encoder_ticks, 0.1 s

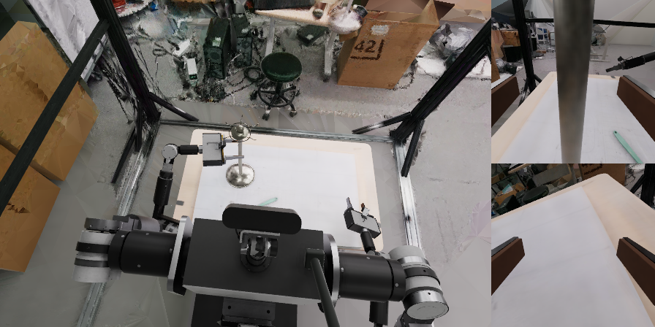R joints 66 -80 -76 -114 33 27 0, 390 -462 79, 92 1 -40, -13 -94 -32, 74. L joints -103 -101 102 -109 -66 76 54, 513 96 266, 18 -98 -8, -98 -18 0, 74. Camera -127 26 1352, 47 3 -88, 10 -99 2
2797,1140,1181,752,2423,2359,2053,74,878,899,3209,813,1300,2918,2664,74

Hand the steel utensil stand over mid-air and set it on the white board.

2797,1140,1181,752,2423,2359,2053,74,878,906,3216,815,1297,2912,2663,74
